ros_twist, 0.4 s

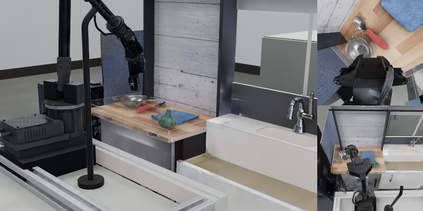R 317 118 93, 28 23 -93, -66 -66 -36, 29. Camera -541 -949 387, 65 72 -26, 74 -67 0

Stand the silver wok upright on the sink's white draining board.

twist: {linear: {x: 0.008, y: 0.013, z: -0.033}, angular: {x: 0.04, y: -0.02, z: -0.08}}
gripper: {position: 0.028}
